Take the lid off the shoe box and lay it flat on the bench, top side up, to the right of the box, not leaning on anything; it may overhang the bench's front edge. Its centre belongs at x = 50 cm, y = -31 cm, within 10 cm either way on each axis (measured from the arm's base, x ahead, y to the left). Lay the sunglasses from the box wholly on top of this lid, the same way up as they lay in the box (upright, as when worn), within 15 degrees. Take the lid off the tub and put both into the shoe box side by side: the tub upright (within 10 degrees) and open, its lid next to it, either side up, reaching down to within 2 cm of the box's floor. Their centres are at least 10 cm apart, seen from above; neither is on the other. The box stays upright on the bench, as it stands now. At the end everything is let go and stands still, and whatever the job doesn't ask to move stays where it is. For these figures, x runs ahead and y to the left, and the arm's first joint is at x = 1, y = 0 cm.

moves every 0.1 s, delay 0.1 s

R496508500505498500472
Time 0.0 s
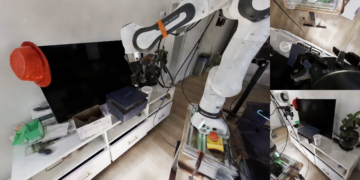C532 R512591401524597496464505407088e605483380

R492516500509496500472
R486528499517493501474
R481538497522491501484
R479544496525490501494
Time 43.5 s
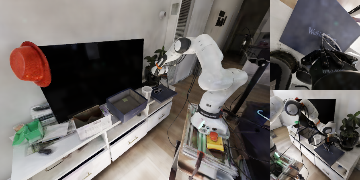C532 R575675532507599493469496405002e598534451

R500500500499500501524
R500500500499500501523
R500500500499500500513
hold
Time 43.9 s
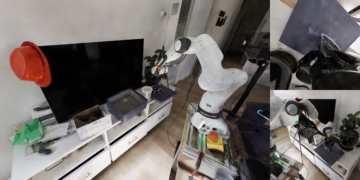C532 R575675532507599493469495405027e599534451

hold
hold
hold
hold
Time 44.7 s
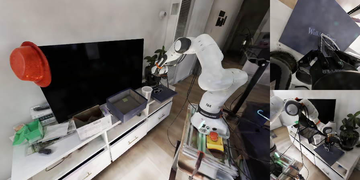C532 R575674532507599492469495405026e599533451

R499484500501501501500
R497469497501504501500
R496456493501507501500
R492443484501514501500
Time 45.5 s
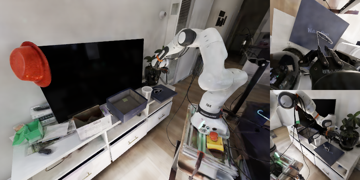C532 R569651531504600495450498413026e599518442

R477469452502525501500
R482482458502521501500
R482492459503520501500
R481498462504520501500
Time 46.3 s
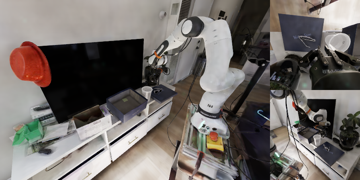C532 R555643510503600495424499435026e595505430

R492500483504512502500
R492500484504511502500
R492500485504510502500
R494499487504509502500
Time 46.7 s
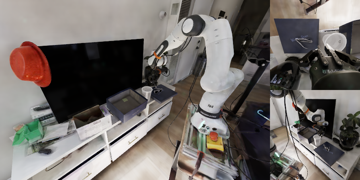C532 R552643506502600497419499441026e594504427

R495499489504508501500
R496499490503508501500
R496499491503507502500
R496499492503507502500
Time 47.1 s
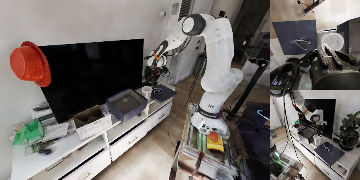C532 R550643503502600497416500445026e593503426

R498500494503506502500
R500500496503505502500
R501500497503504501500
R501500498503503501500
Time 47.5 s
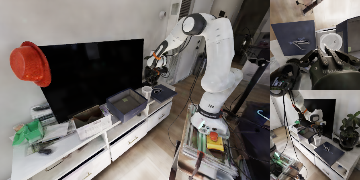C532 R549643502501600497415500447026e592502425

R501499499503503501500
R501499499503503502500
R501499498502503501500
R501499498
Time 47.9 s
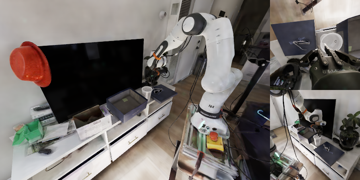C532 R549643502501600499414500449026e592502424

hold
hold
hold
hold
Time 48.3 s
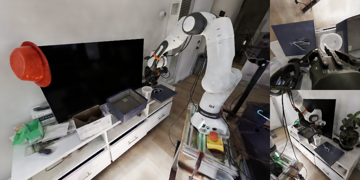C532 R549643501500600500413500450026e592501423

hold
R500509500
R500515499
R500516499
R500519500
R499519501
R499518501
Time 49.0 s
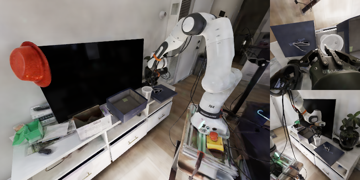C532 R550646500500600500413500450026e591502424

R499516502
R498515502
R498515503
R498515503
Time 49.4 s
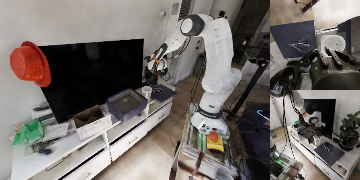C532 R550649500501600500413500450026e590504426

R498514503
R498512503
R497509504
R497507504
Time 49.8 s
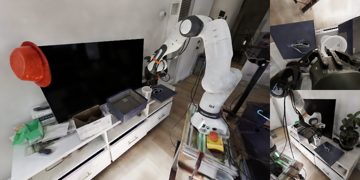C532 R550651500501600500413500450026e590505426

R497506504
R497506504
R497506504
R497505504
R497504504
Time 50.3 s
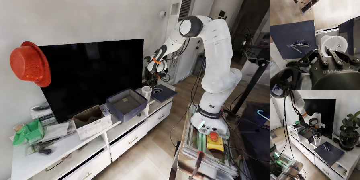C532 R550652500501600500413500450026e590505427

R497503504
R498501502
hold
hold
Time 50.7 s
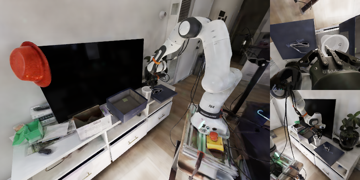C532 R550653501501600500413500450026e589506428

hold
hold
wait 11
R501499499500500500474
R501499499500500500474
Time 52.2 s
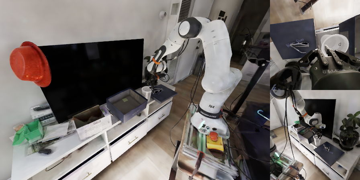C532 R549653501500600500413500450024e589506428

R501499499500500500476
R501499499500500500486
R501499499500500500490
R501500499500500500491
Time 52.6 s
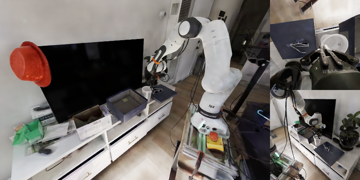C532 R550653501500600500413500450010e589506428

R501500499500500500491
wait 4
R500497500
R500494500
R500486500
R500480500
R501473499
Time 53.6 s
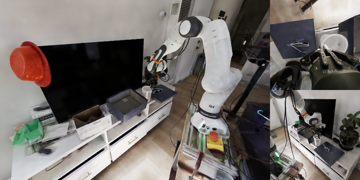C532 R549650501500600501413500450010e590504426

R501468498
R502475498
R502485497
R503494497
